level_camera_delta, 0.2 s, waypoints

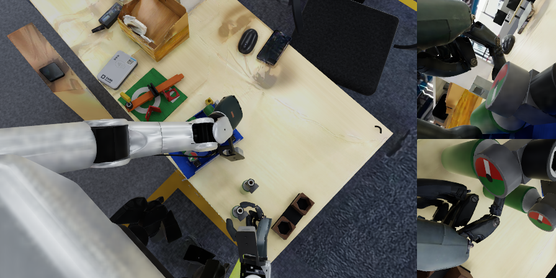R 81 826 45, -69 29 66, 65 -15 75, 33, tips 23 100 130, 3 146 140, -23 94 76, -48 99 82, -69 120 74. L 36 859 327, -39 84 38, -80 -11 -58, 45, tips 19 -62 78, 10 -147 141, -18 -102 65, -33 -120 76, -54 -128 64. Camera 901, 0 95 30, 100 0 0

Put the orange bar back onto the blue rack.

R500500500500500500467t500500500i500500500 L499469497499499499508t500500500i500500500
